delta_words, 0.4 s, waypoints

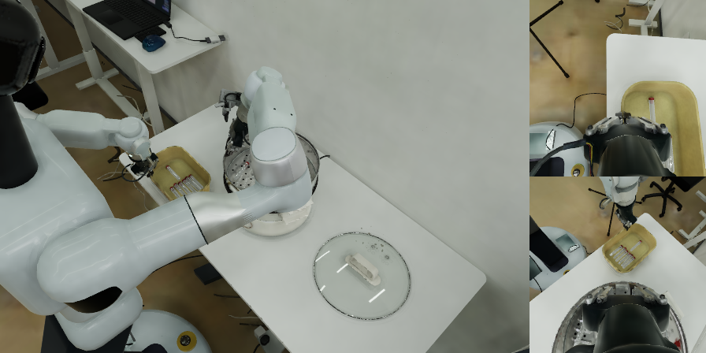R -114 889 859, -39 90 17, 8 -15 98, 26. L -403 1106 948, -6 96 29, 75 -15 64, 4. Camera 1153, 0 76 65, 100 0 0

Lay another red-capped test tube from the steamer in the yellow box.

R right 139 down 28 near 14 tipnear 1 ccw 19 tipright 17 close 7 L right 0 tipaway 0 close 4
